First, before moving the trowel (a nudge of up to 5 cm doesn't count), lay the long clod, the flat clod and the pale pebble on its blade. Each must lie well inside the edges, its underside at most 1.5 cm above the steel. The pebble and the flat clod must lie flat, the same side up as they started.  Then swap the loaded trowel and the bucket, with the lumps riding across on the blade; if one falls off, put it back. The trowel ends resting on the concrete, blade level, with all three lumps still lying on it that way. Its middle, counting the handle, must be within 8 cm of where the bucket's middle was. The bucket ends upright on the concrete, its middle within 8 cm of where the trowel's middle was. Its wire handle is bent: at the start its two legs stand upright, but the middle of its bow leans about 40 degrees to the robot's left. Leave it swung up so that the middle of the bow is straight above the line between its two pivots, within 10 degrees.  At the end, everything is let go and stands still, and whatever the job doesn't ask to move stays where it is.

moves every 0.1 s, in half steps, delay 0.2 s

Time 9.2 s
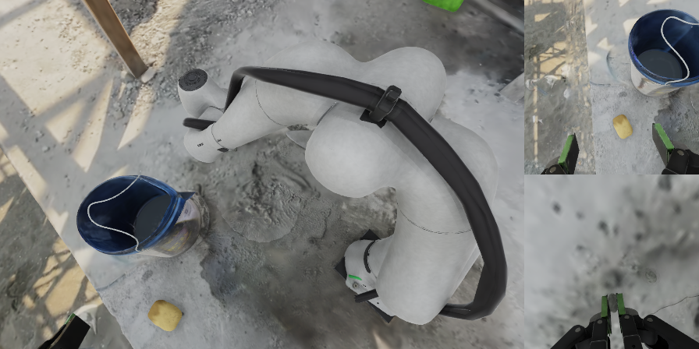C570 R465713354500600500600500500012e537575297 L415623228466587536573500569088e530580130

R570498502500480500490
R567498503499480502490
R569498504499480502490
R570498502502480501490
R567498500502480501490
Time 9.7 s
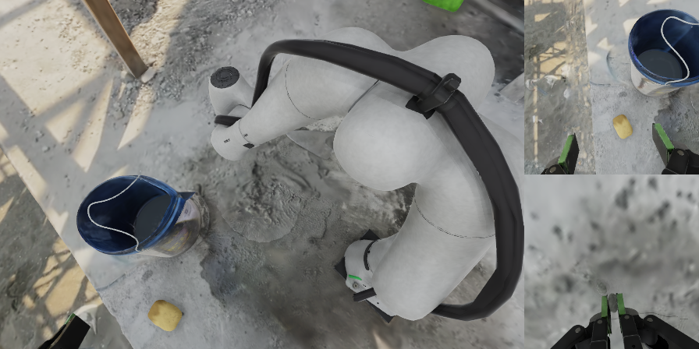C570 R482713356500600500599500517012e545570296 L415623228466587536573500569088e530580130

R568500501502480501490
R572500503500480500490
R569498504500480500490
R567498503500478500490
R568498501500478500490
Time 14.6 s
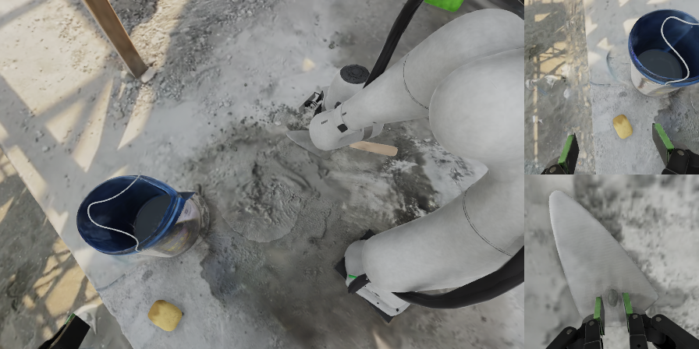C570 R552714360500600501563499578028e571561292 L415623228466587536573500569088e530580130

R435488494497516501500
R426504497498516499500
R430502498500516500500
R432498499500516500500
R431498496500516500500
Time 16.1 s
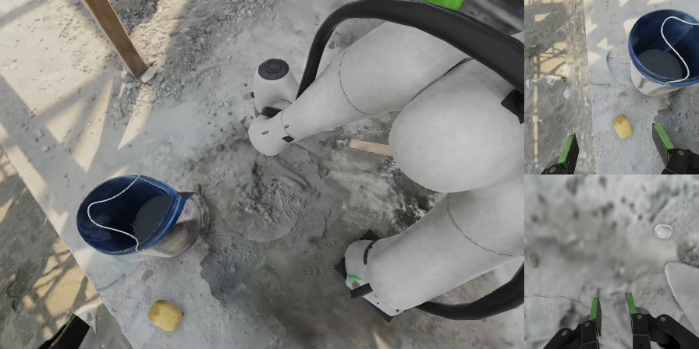C570 R500708357499600500590501544034e556563292 L415623228466587536573500569088e530580130

R433500497501516498500
R438500500499516497500
R460502500498510499500
R470502502498508499500
R471502500500508500500
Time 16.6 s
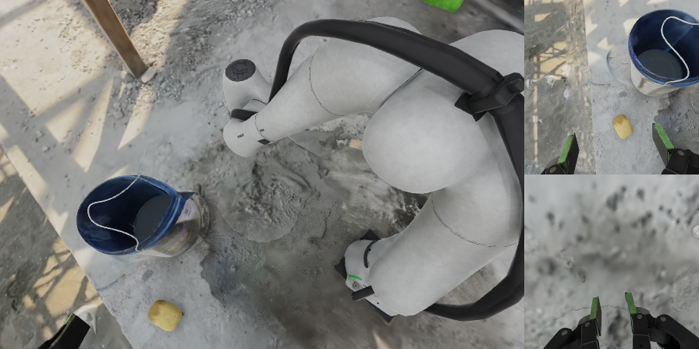C570 R484708356500600500595500532034e549567294 L415623228466587536573500569088e530580130

R464502496500506500500
R472502499500506500500
R483502501
R488502500
R488502500499502497500
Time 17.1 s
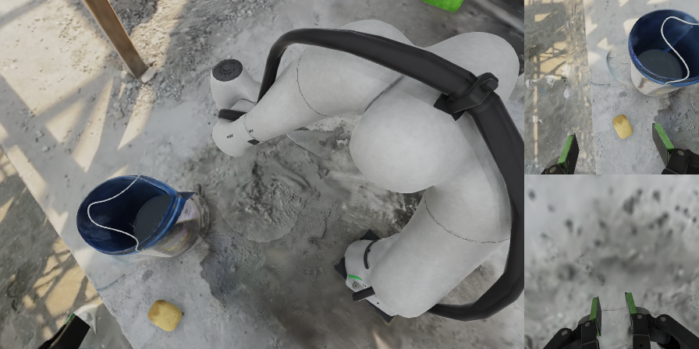C570 R478707356499600500596501526034e547568295 L415623228466587536573500569088e530580130

R487502501498504499500
R483502501
R484502499500504500500
R487502499
R494502498
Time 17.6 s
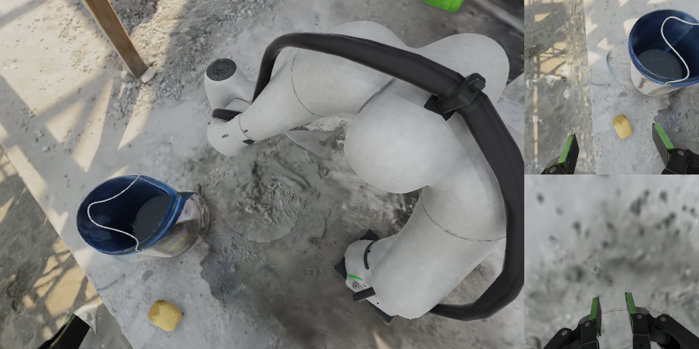C570 R475707356499600500597501524034e545569295 L415623228466587536573500569088e530580130

R499504502
hold
hold
hold
hold
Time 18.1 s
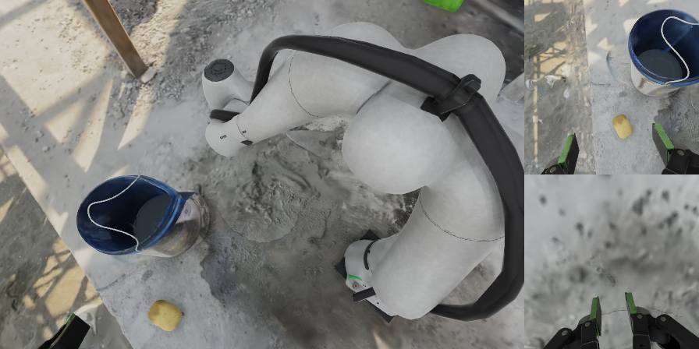C570 R474707356499600500597501523034e545570295 L415623228466587536573500569088e530580130

hold
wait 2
R500510500498498499500
R499520502498494499500
R498540503500492500500
R497548505502494501500
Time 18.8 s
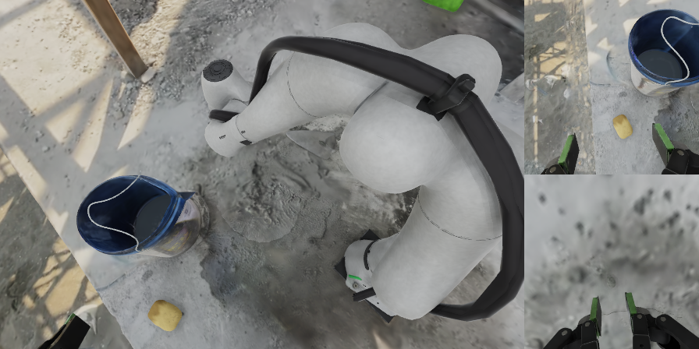C570 R474709356500600499597500525034e543571296 L415623228466587536573500569088e530580130

R498536503
R498522503
R499516502
R500520500
R499518502
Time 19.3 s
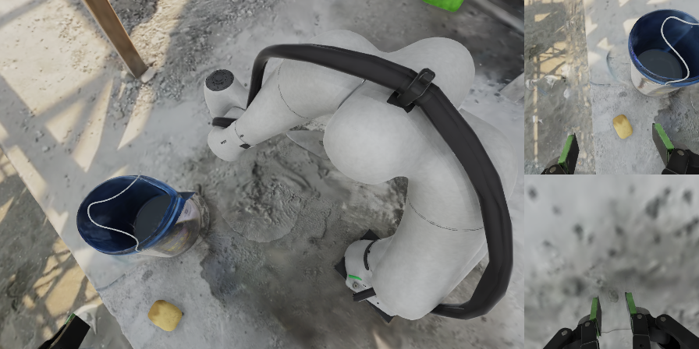C570 R474719356500600500596500528034e540575300 L415623228466587536573500569088e530580130

R499506502
hold
R500500500500500500466
R499500502500500500466
R500500500500500500469
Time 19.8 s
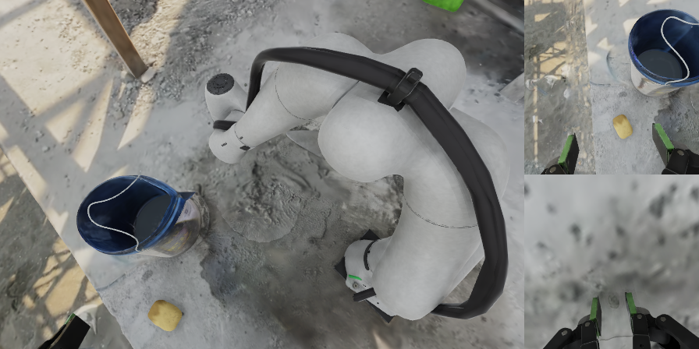C570 R474720356500600500596500528031e540576300 L415623228466587536573500569088e530580130

R500500500500498500479
R500500500500500500487
R500500500500500500488
R500500500500500500488
hold
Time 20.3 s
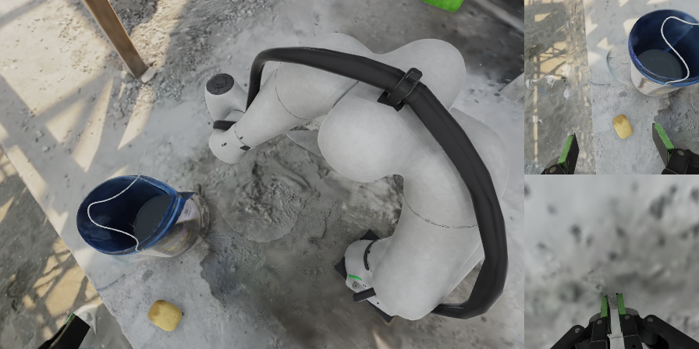C570 R474720357500600500596500528013e540576300 L415623228466587536573500569088e530580130

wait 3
R500490500
R500480500
R501472498
R502472497
R502484497
R501494498
hold
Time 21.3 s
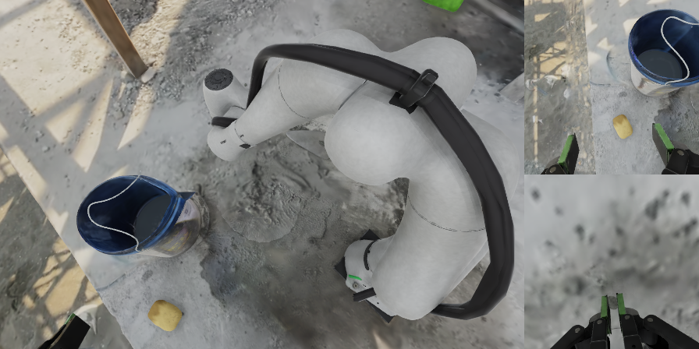C570 R474715357500600500596500528013e541574299 L415623228466587536573500569088e530580130

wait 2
R514496500499496502490
R528492501499494502490
R552488505500488500490
R564488503500484500490
R572494503502484501490
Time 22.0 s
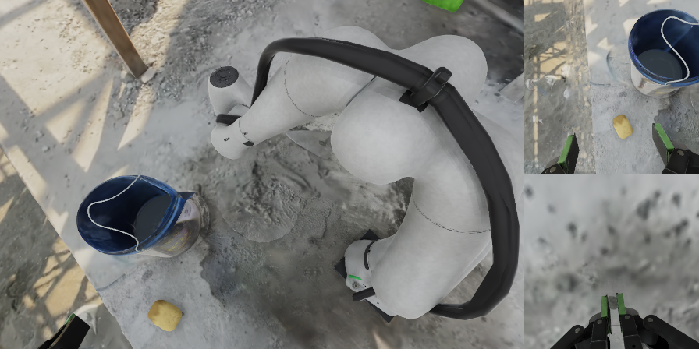C570 R479714357500600500594500533013e544572298 L415623228466587536573500569088e530580130

R573496504502484501490
R571498505500482500490
R569498507500482500490
R571498508502482501490
R570500502502484501490
